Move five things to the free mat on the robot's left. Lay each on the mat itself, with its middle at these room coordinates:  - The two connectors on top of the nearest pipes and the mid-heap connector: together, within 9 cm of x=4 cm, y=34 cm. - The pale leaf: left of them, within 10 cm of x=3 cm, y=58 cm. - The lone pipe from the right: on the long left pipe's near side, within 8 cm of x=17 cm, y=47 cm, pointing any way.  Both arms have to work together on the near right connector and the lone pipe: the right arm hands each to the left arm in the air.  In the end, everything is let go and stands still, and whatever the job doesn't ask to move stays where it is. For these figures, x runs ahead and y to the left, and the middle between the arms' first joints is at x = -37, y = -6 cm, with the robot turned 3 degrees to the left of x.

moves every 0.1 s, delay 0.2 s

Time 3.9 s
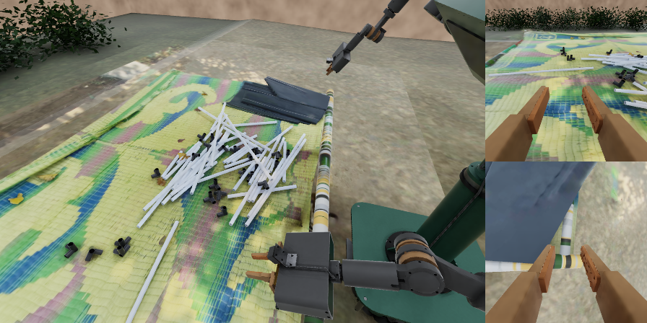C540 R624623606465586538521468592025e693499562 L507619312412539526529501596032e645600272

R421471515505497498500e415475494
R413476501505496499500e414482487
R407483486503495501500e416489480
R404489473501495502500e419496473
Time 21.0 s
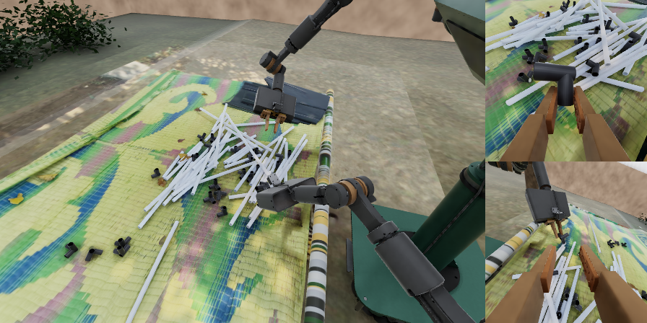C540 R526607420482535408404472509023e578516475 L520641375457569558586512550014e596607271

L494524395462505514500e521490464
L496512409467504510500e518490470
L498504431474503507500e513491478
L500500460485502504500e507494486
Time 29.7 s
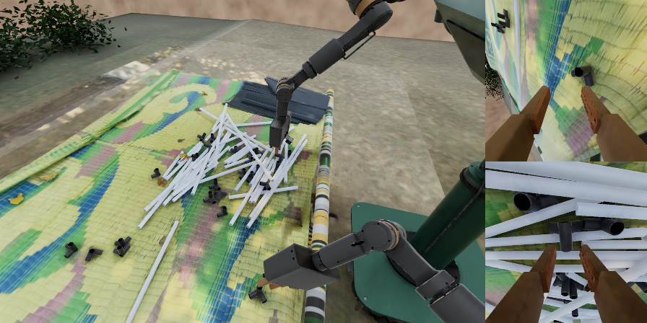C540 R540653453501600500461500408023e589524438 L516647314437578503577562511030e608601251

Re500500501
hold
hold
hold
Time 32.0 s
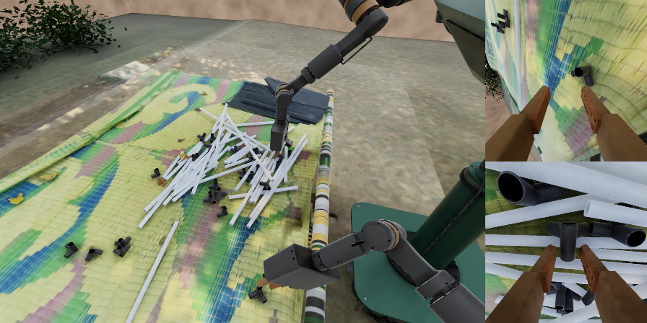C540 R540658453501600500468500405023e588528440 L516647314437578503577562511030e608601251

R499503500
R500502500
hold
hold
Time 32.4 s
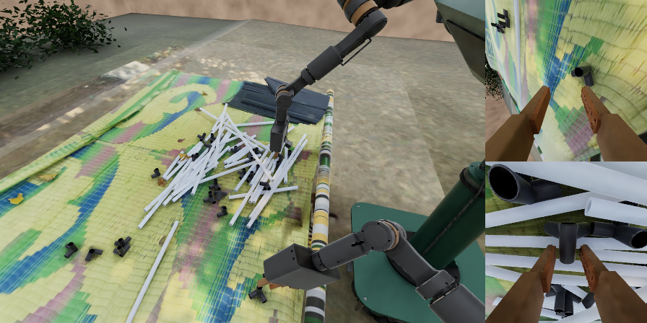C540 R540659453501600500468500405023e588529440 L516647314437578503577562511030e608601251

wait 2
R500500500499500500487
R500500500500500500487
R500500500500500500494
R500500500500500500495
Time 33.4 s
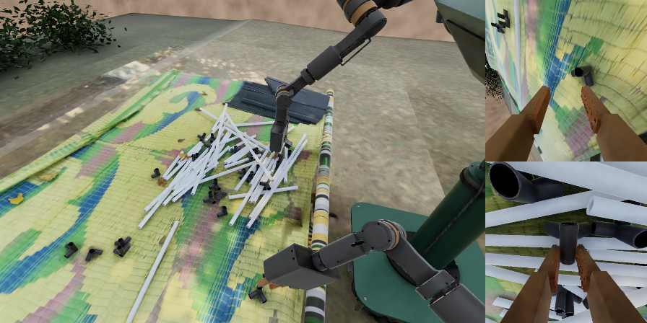C540 R540659453501600500468500405014e588528440 L516647314437578503577562511030e608601251

R498467499
R499469500
R499482500
R499495500
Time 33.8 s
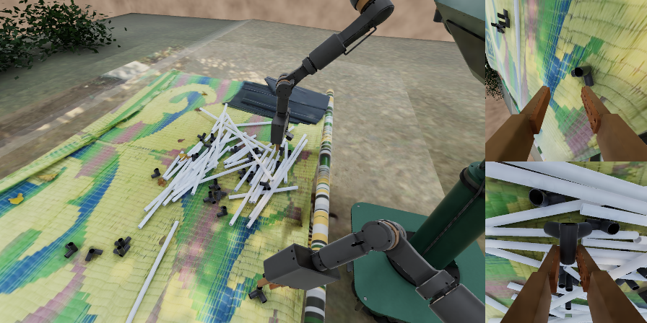C540 R540648454501600500468500405014e589520438 L516647314437578503577562511030e608601251

hold
hold
R500499499499499499500e499500501
R500497496498496499500e499498502
R499495491497492499500e499496502
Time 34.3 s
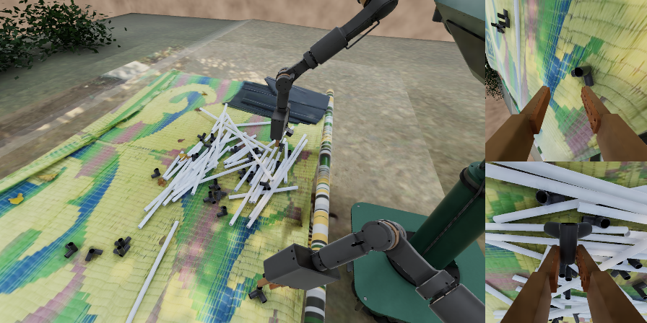C540 R539645454500600500468500405014e589517437 L516647314437578503577562511030e608601251

R499491487495487498500e498494504
R498488484494484498500e497492505
R497485482493482499500e497490506
R497482479491479500500e497488507
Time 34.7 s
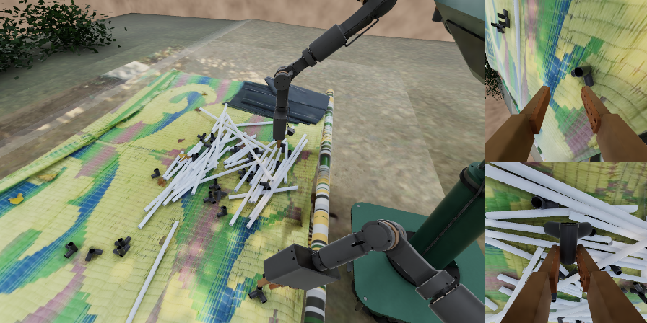C540 R540643450503600496480496402014e588516438 L516647314437578503577562511030e608601251

R496479477490477500500e497488508
R495476477489477501500e497488508
R495474477489476502500e497487508
R495472477489476503500e498486508
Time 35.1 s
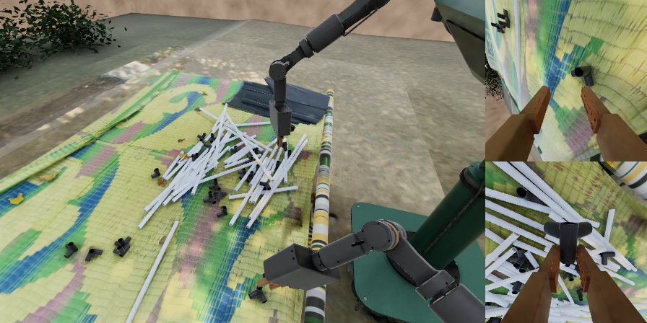C540 R539636441508599485512484402014e587511440 L516647314437578503577562511030e608601251

R494471477489477504500e498487508
R494472479489478505500e498488507
R494473482490480505500e499489507
R495476485491483505500e499490507
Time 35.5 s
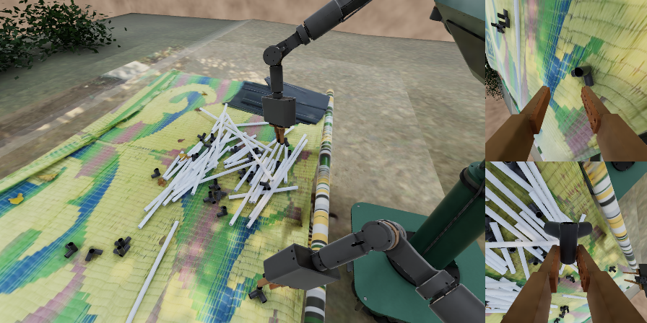C540 R537625431511595472546470417014e586506443 L516647314437578503577562511030e608601251

R496479487493486504500e499491505
R497484491495490503500e500494504
R498491495496494502500e500496502
R500496499e500498501
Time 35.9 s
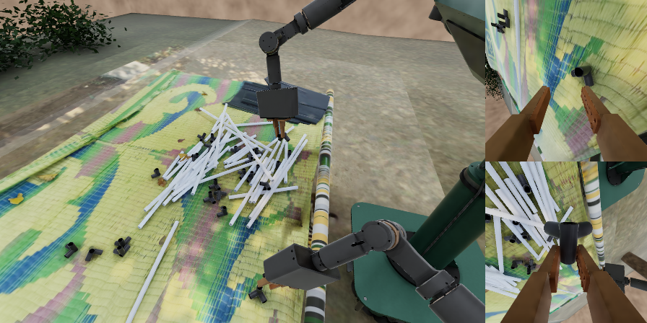C540 R535614423514591462570464438014e586502446 L516647314437578503577562511030e608601251

hold
hold
hold
hold
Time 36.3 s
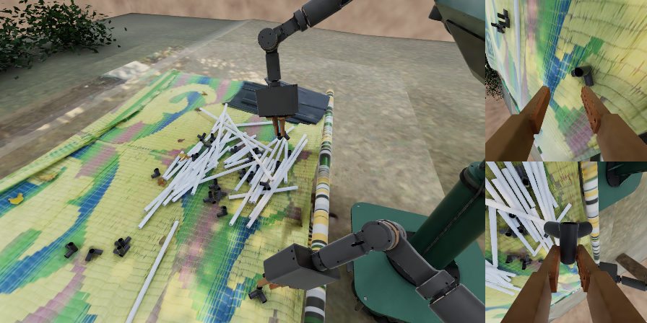C540 R535612422514591460572463442014e586501446 L516647314437578503577562511030e608602251

L501501508503500500500e500501502
L503504529511499499500e500503507
L507504557522499496500e499507515
L512500582531499494500e498509523
L518493599537497491500e497510528
L523481610541497488500e496511533
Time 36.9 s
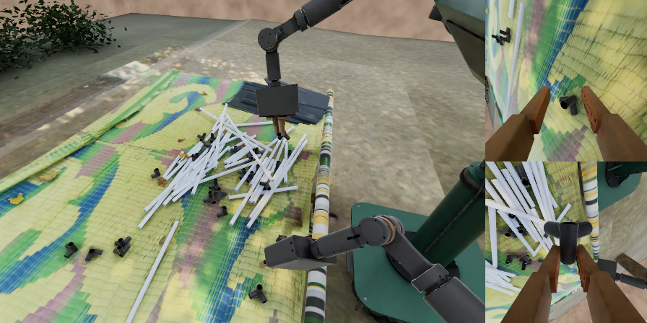C540 R535612422514591460572463442014e586501446 L519649332440577521580555526030e608603255

L527467613544498485500e495510535
L530456608544498482500e495508536
L531448598541499480500e494507535
L529444583537501481500e494505533
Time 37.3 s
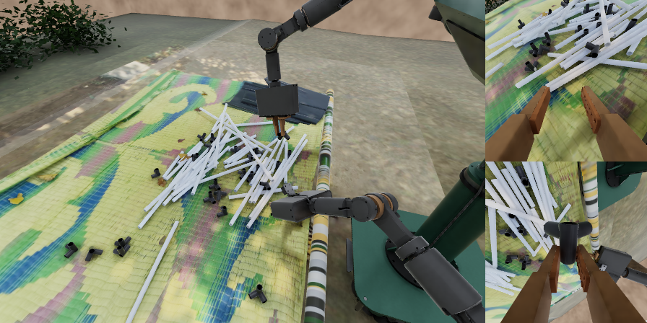C540 R535612422514591460572463442014e586501446 L530639379453560564585511552030e607608268

L525447564531501483500e496503527
L519457545523501486500e497502521
L511474526513501492500e497501513
L504491509505501497500e499500505
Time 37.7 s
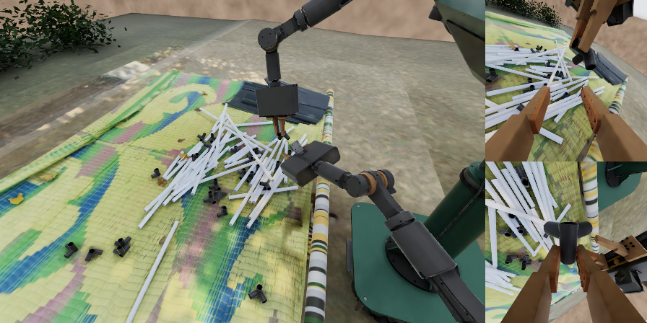C540 R535612422514591460572463442014e586501446 L541617411465531589581462545030e605610280

L501499502
hold
hold
hold
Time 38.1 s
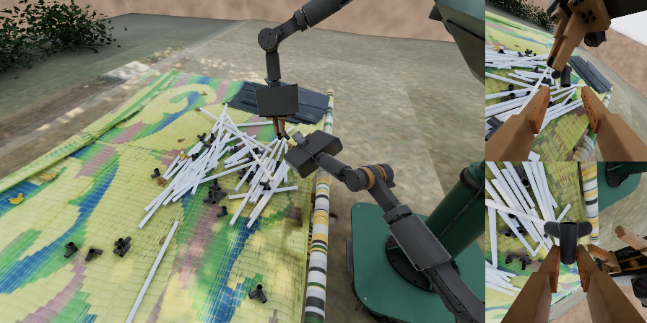C540 R535612422514591460572463442014e586501446 L543612416468525591579455540030e604610284

L496503509501498500500e504501511
L491509525502496499500e510501531
L491509529503496499500e511500535
L496504515e505499518
L499501503
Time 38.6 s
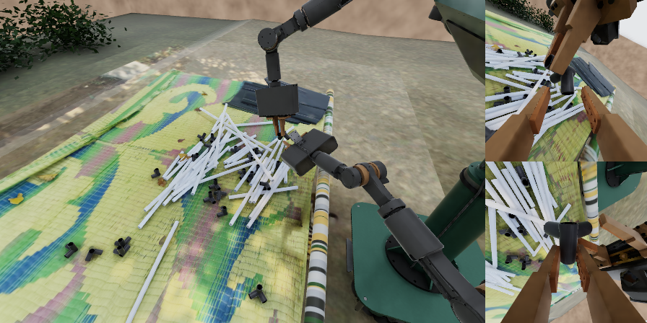C540 R535612422514591460572463442014e586501446 L541615422465524591578453542030e606610290

hold
hold
hold
L500500500500500499479
L500500500500500499479
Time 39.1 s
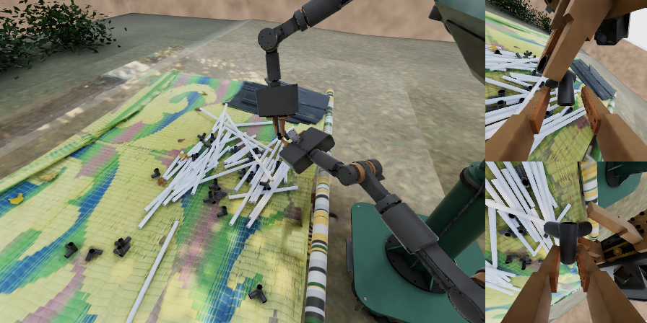C540 R535612422514591460572463442014e586501446 L540615424464522591577453542030e608610294

L500500500500500500487
hold
hold
hold
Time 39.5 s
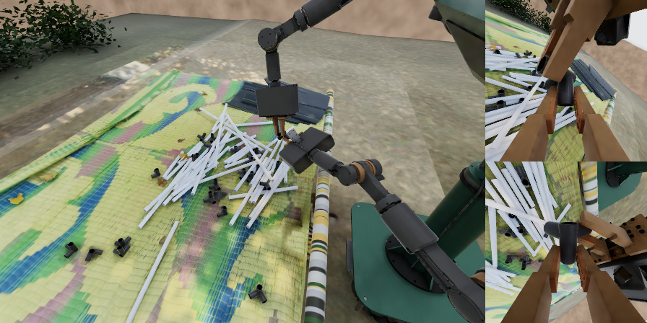C540 R535612422514591460572463442014e586501446 L540615424464522591577452542013e607610294

L500500500500500500505
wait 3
R500500500500500500514
R500500500500500500513
R500500500500500500507
hold
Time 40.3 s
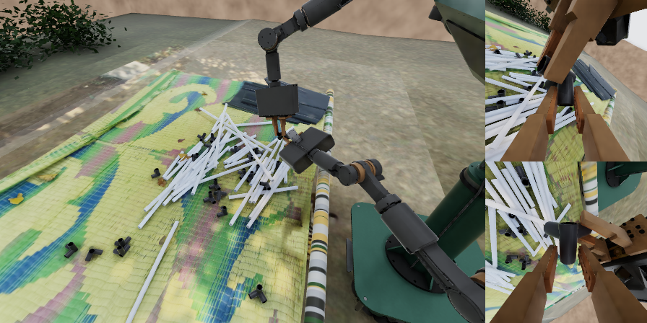C540 R535612422514591460572463442023e586501447 L540615424464522591577452542013e607610294

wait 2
R499493503
R498486506
R496470508
R496458508
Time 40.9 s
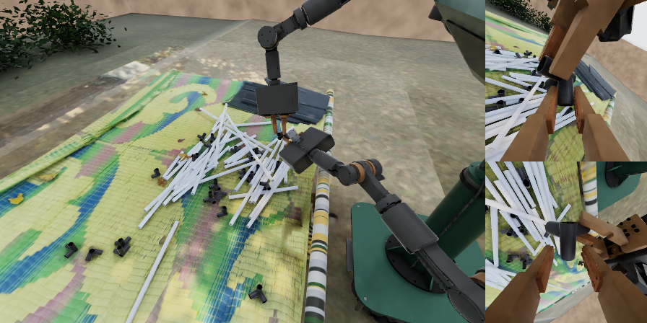C540 R535610423514591460572463442027e586499447 L540615424464522591577452542013e607610294

R497473504
R499493501
hold
hold
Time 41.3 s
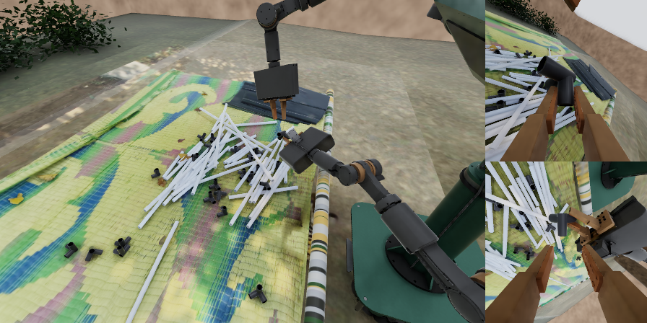C540 R533598426514591460573463442027e588492447 L540615424464522591577452542013e607610294

hold
R499500500e500500499
R499501502501502500500e500500500
R499502504501505499500e500500501
R498503505501507497500e499503502
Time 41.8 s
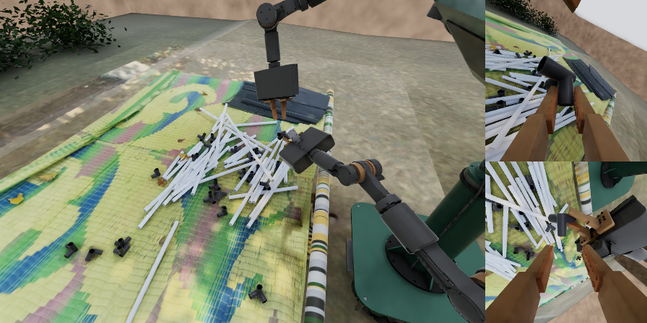C540 R533599426514591460572463441027e588492447 L540615424464522591577452542013e607610294

R497505507501508497500e498504503
R496506508501510497500e498503504
R496506510502513496500e498504504
R495508512502514496500e497505504
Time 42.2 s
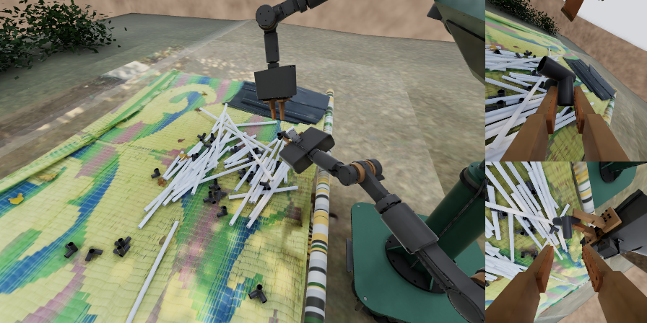C540 R532600428513591460564462433027e587493448 L540615424464522591577452542013e607610294

R495509514502516495500e497506506
R495510515503518494500e496506506
R494510516503519494500e496507507
R495511518502520494500e496508507
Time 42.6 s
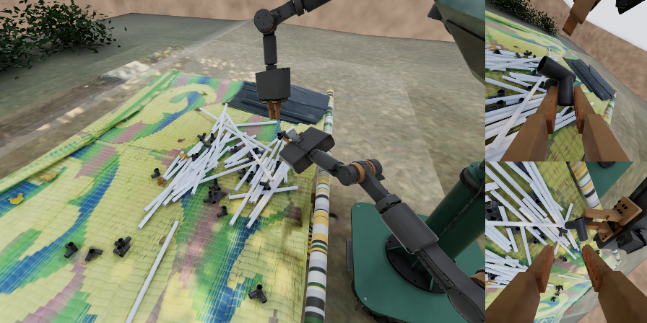C540 R530604433510591461543461419027e586495450 L540615424464522591577452542013e607610294

R495512520502521494500e496508508
R494513521503523493500e496509508
R494514522503524492500e496510509
R495515523503524493500e496510509
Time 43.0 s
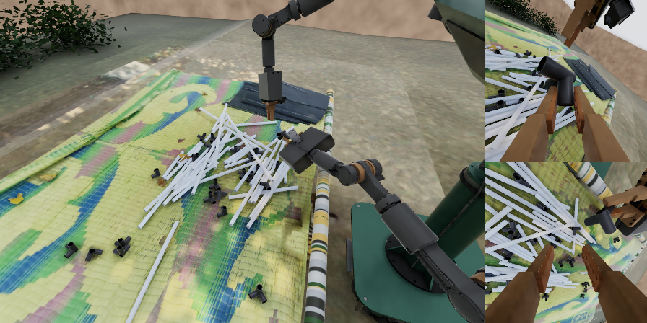C540 R528608440507592462517461409027e585498453 L540615424464522591577452542013e607610294

R496515524503526493500e496510509
R496515525502527492500e496511509
R496516527502527492500e496512510
R497517528503527492500e496511510
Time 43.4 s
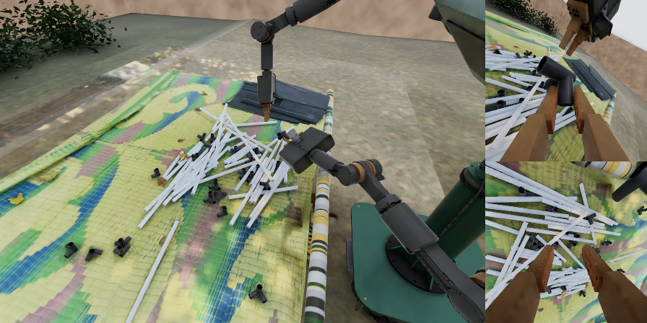C540 R526614449503593464476466409027e583502456 L540615424464522591577452542013e607610294

R498517528503528492500e497511510
R498516529502529493500e497511509
R499517530502529493500e497511510
R501517531503529493500e497512510
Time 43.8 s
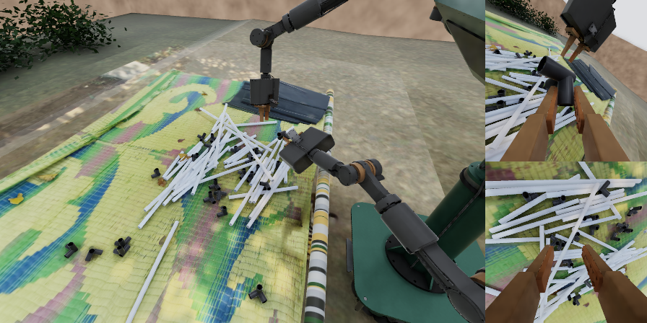C540 R524621462499595468432476430027e581507461 L540615424464522591577452542013e607610294

R501517530503530493500e498512510
R501517530502530493500e498513511
R502517531502529494500e498514511
R503516532502529494500e499513510
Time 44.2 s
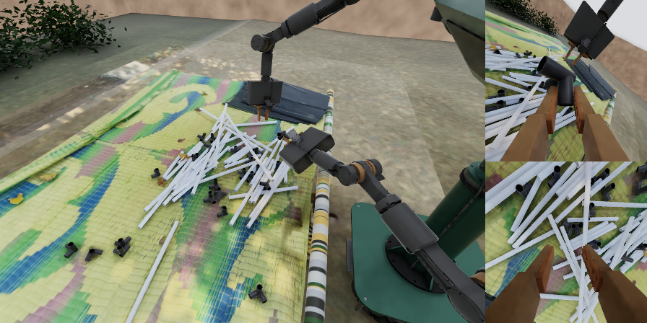C540 R524628474496596472409486462027e580511464 L540615424464522591577452542013e607610294

R504516531502529494500e499513511
R505516531502528495500e499513511
R505515530501528495500e500513510
R506514530502527495500e500513510
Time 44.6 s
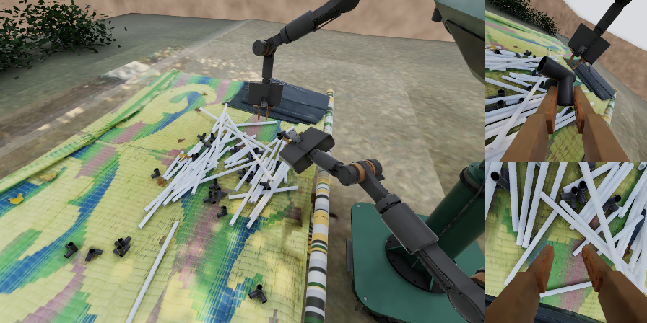C540 R525635487494597478400495506027e579517469 L540615424464522591577452542013e607610294

R506514529502526496500e500512509
R506514528501526497500e500512509
R507513528502525497500e501512509
R507512527502524497500e501511508
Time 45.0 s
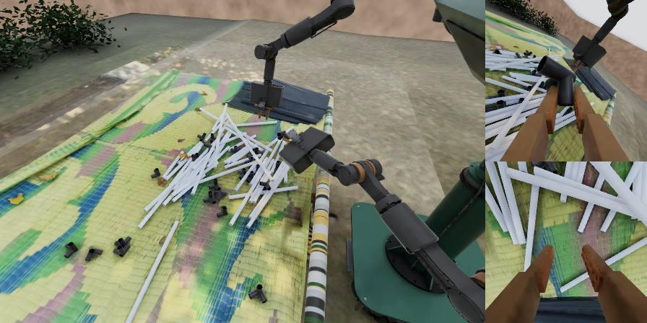C540 R527641501492598484414501551027e579523473 L540615424464522591577452542013e607610294

R507511525501522498500e501511508
R507510525501521498500e501510508
R507509523502521498500e501509507
R507509521502519498500e501508506
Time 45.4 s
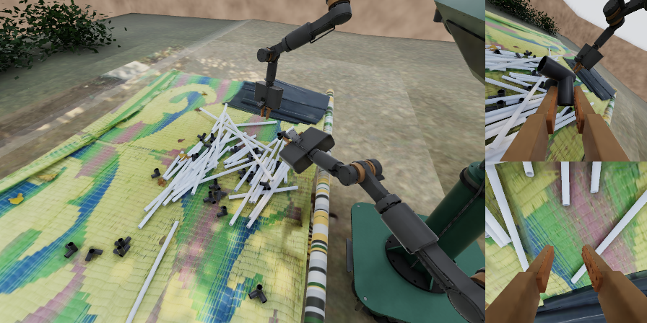C540 R530646512491599489438503578027e580527477 L540615424464522591577452542013e607610294

R506508518501517499500e501509506
R507508519501516499500e501508506
R506506517501514499500e501507506
R505505514501512500500e501506505
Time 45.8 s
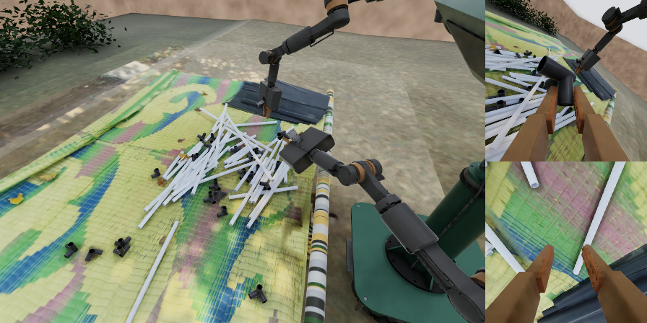C540 R533650521490599494463502593027e580531479 L540615424464522591577452542013e607610294

R504505512501511500500e501505503
R504504510500509499500e501505504
R503503508500507500500e501504503
R502502506501505500500e500502501
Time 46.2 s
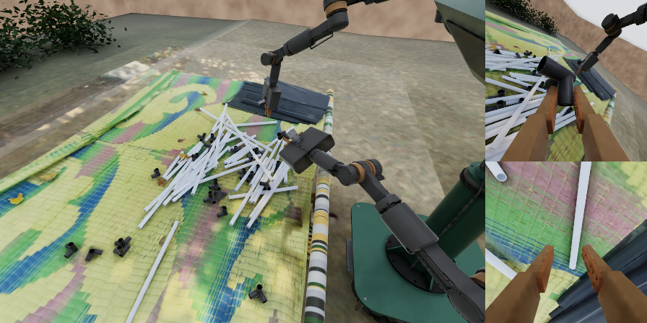C540 R535652527490600497481501598027e581533481 L540615424464522591577452542013e607610294

R502501503e500501500
Re500501500
hold
hold
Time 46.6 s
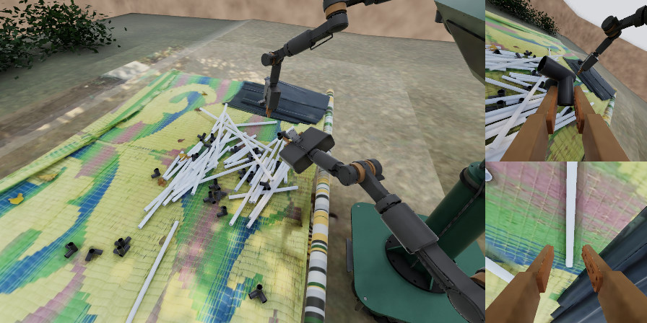C540 R536653529491600499486500599027e581534482 L540615424464522591577452542013e607610294

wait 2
L498504497498500501500e498500498
L492517488492500502500e495500493
L483531475485499504500e492500488
L474543460480499506500e489500483
L469550446475499507500e486499478
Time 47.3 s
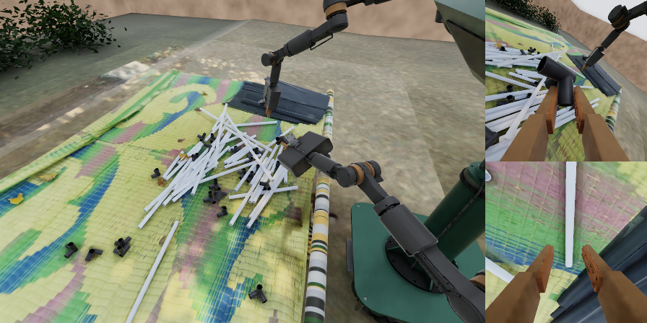C540 R536653529490600499487500599027e581534482 L538621421463530588578458547013e606610291

L465553433470499507500e483498476
L462551422468500506500e482496475
L462544413467500505500e481495473
L464535407467501505500e481494472
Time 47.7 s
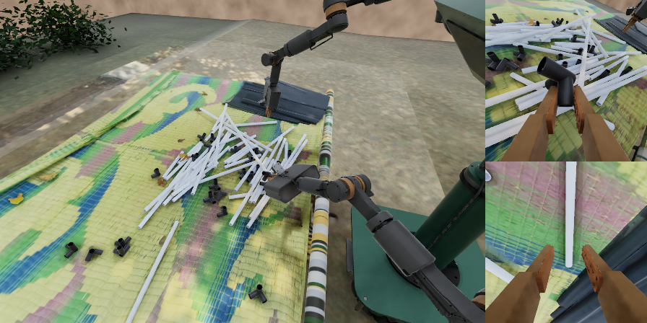C540 R536653529490600499487500599027e581534482 L525643395458559569580488558013e600609282

L467526406468501503500e482493473
L473517409471501501500e483492476
L477508418475501500500e485492478
L483502431479500500500e487493482
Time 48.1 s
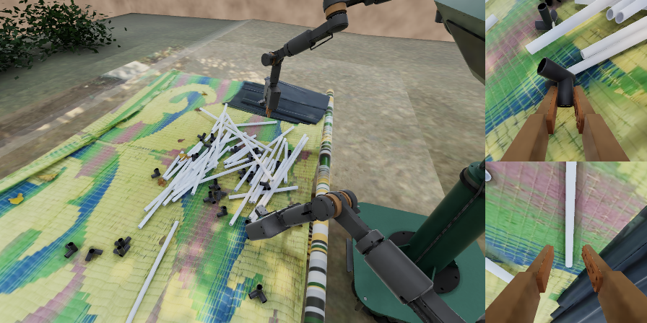C540 R536653529490600499487500599027e581534482 L511657356456583535581520555013e592607272

L488499449485501500500e491494487
L493499471491501499500e495496492
L498499489497500500500e497499498
hold
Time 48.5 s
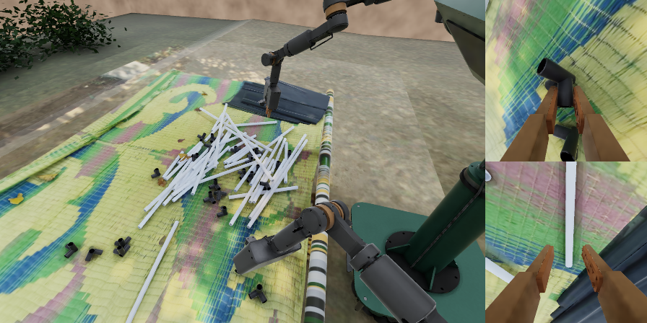C540 R536653529490600499487500599027e581534482 L505659329457589511582534546013e588604265

hold
hold
hold
L500501501
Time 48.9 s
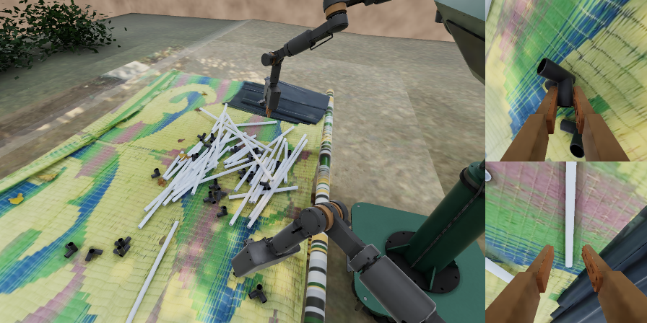C540 R536653529490600499487500599027e581534482 L504658328456589510582535546013e587604264

L500503501
L500503500500499499500
L500503500
L499503501
L500503500
L500503500
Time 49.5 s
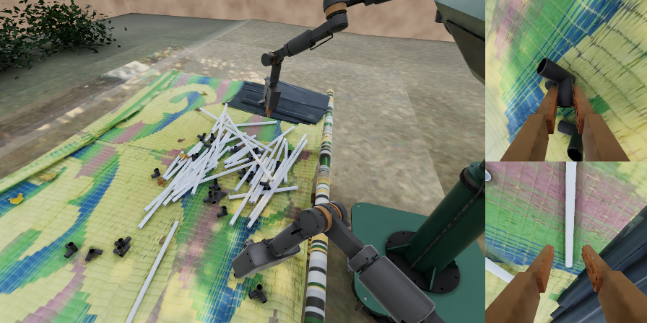C540 R536653529490600499487500599027e581534482 L504660328457590509582534546013e588604264

L500503500
L500503500
L500503500
L500502500
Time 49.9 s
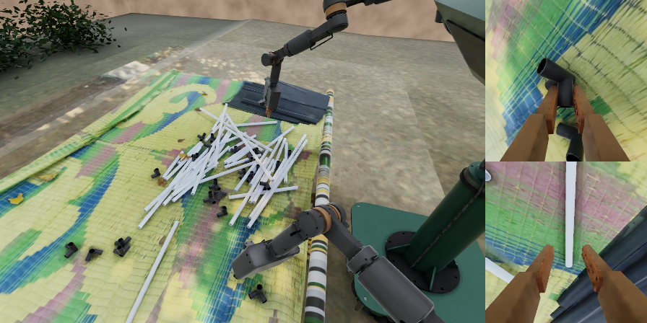C540 R536653529490600499487500599027e581534482 L504660328457590510582534546013e588604264

L500502500
L500503501
L500503500
L500503500
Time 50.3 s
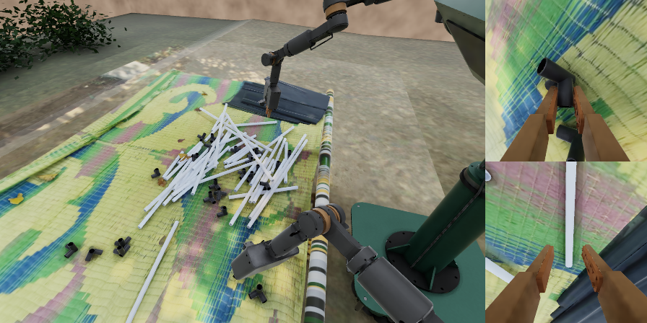C540 R536653529490600499487500599027e581534482 L504661328457590510582535546013e588604264

L500500500
L500500500
hold
hold
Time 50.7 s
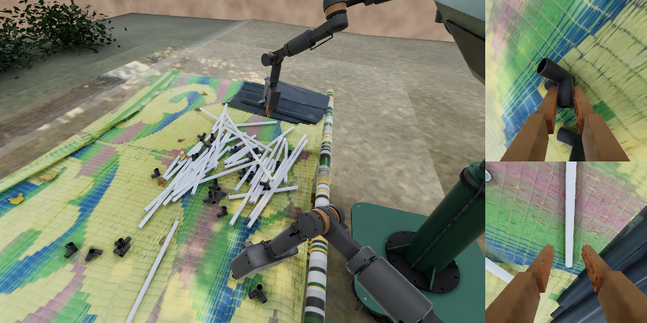C540 R536653529490600499487500599027e581534482 L503661328456589510582535546013e588604265

L500501500500500500517
L500501500500500500517
L500500500500500500510
hold
